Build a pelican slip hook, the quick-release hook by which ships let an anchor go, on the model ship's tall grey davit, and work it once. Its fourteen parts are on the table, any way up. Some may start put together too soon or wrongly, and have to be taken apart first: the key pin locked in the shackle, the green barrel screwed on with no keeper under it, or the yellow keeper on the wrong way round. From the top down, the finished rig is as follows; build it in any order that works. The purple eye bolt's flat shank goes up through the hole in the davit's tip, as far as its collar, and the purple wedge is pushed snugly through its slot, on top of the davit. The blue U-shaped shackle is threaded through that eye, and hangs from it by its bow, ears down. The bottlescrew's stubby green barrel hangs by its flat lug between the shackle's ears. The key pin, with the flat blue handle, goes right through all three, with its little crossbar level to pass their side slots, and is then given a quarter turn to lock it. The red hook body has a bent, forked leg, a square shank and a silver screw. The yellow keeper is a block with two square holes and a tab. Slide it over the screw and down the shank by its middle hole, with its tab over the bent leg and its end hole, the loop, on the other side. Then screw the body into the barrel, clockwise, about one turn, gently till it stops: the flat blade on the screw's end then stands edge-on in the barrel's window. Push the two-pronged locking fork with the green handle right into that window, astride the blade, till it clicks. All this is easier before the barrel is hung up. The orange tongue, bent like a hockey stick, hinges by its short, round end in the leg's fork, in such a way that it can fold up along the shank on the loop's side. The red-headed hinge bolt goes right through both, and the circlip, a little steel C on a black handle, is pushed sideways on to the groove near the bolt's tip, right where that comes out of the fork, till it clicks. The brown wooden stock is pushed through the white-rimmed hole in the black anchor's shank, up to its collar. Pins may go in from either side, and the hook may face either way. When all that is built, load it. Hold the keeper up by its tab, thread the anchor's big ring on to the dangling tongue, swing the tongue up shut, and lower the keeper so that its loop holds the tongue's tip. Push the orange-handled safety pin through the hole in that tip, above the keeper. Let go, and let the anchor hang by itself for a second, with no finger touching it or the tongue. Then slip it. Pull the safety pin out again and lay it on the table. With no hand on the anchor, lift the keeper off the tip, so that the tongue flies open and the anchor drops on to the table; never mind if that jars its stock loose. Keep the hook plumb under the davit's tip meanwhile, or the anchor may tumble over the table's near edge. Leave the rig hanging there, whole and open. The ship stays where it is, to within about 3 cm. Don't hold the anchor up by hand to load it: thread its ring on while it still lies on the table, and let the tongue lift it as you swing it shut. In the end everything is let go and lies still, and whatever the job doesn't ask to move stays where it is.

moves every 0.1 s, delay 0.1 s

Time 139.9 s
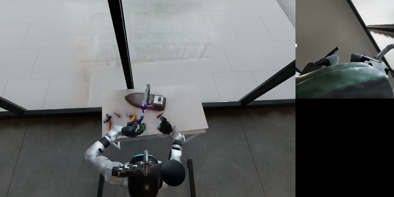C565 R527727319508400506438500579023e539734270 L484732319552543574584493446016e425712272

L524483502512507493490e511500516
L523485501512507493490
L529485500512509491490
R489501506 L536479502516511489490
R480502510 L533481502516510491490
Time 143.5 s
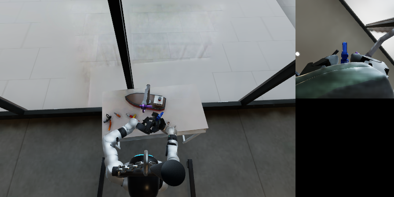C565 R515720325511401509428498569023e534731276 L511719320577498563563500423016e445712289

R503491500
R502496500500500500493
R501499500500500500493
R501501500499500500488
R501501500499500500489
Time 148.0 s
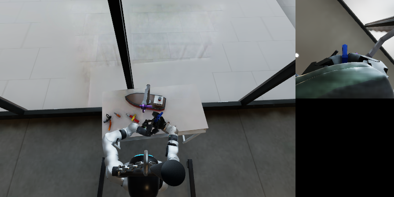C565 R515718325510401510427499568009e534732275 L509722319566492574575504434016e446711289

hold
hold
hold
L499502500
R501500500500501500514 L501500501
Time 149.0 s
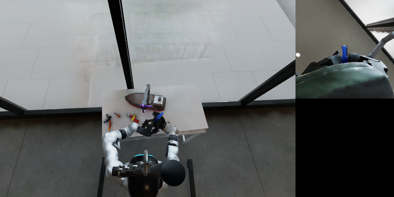C565 R516717325511401509428498569012e534732275 L510722319567492574574504433016e445709290

L500498500495499505490e498482507
R498501500499499499496 L499496499490499509490
R498502500 L500496497486499512490
R498502500 L502495496485500513490
R498502500 L503495496485500513490
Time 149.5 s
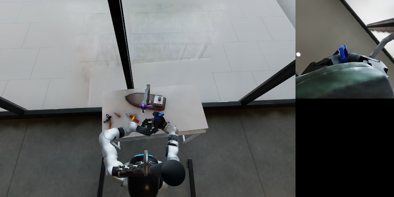C565 R516717325512401508428497569012e534732275 L509720319566507575574506434016e443702292

R498502500 L503495497484500512490
R499502500 L503495498484500512490
L502495499485500513490
L502497499490500508490
L501499499495500504490
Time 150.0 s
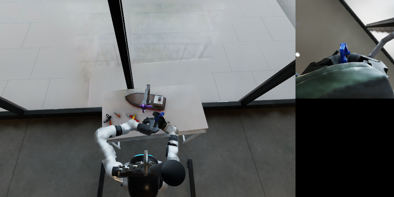C565 R516718325511401509428498569012e534732275 L509717319561537570574506433016e441690292

hold
L501497500
L501496501
L501496501
L501497501
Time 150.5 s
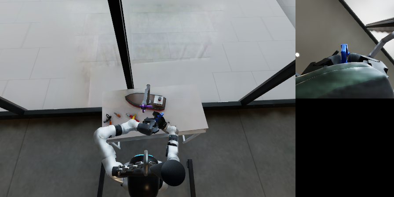C565 R516718325511401509428498569012e535732275 L509718319561539569573506432016e441689292

L501498501
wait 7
R500500500500500500505
R500500500500500500505
R499502499
R498504498
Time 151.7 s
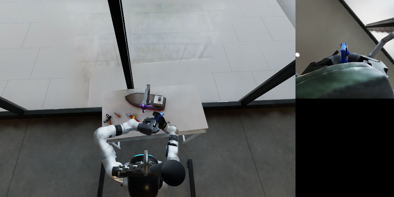C565 R516718325511401509428498569012e535732275 L509717319561539569573506432016e441689292

R498504498500501500496
R498502499
R499500500501500501488
R499500500501500500490
R499500500500500500494
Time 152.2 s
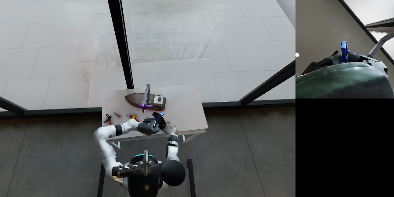C565 R516719324511401509428498569010e534732275 L509717319561539569573506432016e441689292

R499499500500500500494
R499499500500500500494
hold
hold
hold
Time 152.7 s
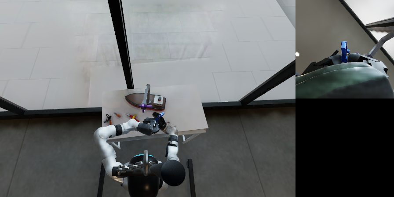C565 R516719324511401509428498569010e534732275 L509717319561539569573506432016e441689292

hold
L499500500497504497490
L498499500493507493490
L497501499494506494490
L497502497497503497490
L497504496
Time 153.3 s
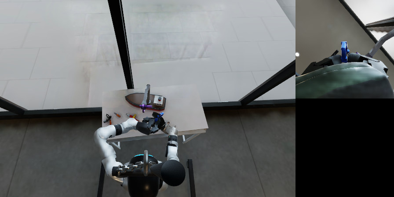C565 R515719324511401509428498569010e534732275 L509717319567539564570498428016e440690292

L496505495
L495505496502497503490
L496505496505495505490
L496504497501499502490
L497504497497504497490
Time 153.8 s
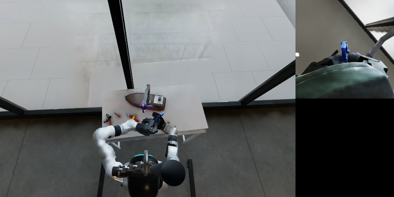C565 R515719324511401509428498569010e534732275 L508718317564538567572503430016e439691292

L497504498494507494490
L498503498493508493490
L498503498497503498490
L498503498502497503490
L497503497504494505490
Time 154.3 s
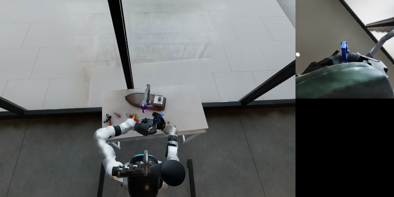C565 R515719324511401509428498569010e534732275 L507719317570538560567494426016e439692291

L497503497505495505490
L496505497501499502490
L496505497499502500490
L495506496498502499490
L494507495
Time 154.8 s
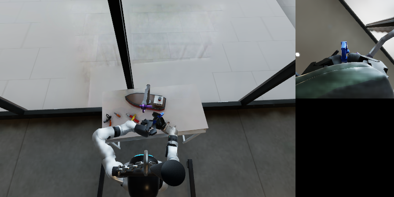C565 R515719324511401509428498569010e534732275 L506720316567538564570499428016e438692291

L494508495
L496506495
L497505496
L498504497
L498504498
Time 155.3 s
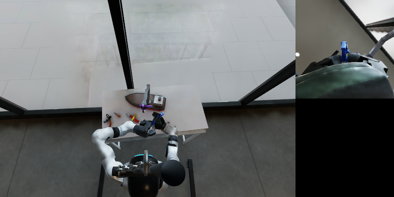C565 R515719324511401509428498569010e534732275 L505721315567538564570498428016e437692290

L498504498
L498504498
L499504498
L500503498
L500502499
hold
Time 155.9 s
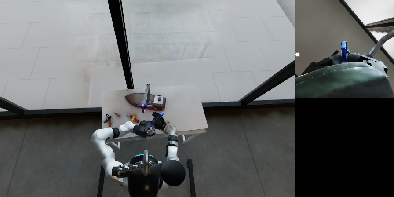C565 R515719324511401509428498569010e534732275 L504722315567539564570498428016e437692290

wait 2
R498497500503502493494 L487499493498498501490
R497495500505505486494 L474497486497496501490
R498495500505504488494 L478497488498497501490
R498495500504505489494 L482508491495496501490
R498495500504505488494 L478520498493492502490
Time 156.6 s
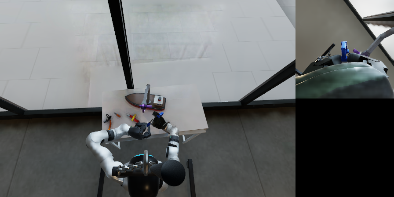C565 R514717325499400505431504572010e535733274 L497722312564542565573496431016e431691285

R498494500505506487494 L473524500492489502490
R498494500505506487494 L473525502492489502490
R498494500505507486495 L472527504492488503490
R498494500505506487495 L474525505492489503490
R498493500505507486495 L473525506492488503490
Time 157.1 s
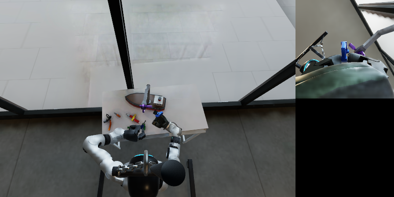C565 R513715325480402499439511578010e536733272 L485733312551553568583492445016e427694282

R497494500505508486495 L471526507491487503490
R498494499505507488495 L474522506492488503490
R498493500506508487495 L473522508491487504490
R497493500506509486495 L470524508490487504490
R498494500505508488495 L475521506491489503490
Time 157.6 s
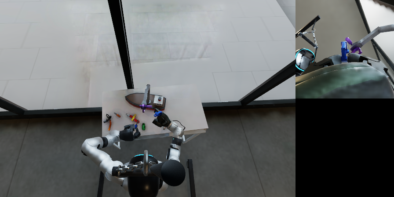C565 R512712325462408495450516585010e537734271 L475743315536564568592490461016e425697279

R498494500505509488495 L473520507491488504490
R497493500506511487495 L469521508490486504490
R497494500505509490495 L474517506492488503490e496505493
R497492500506510490495 L473517506491487503490
R496491500506512488495 L471516509490486504490
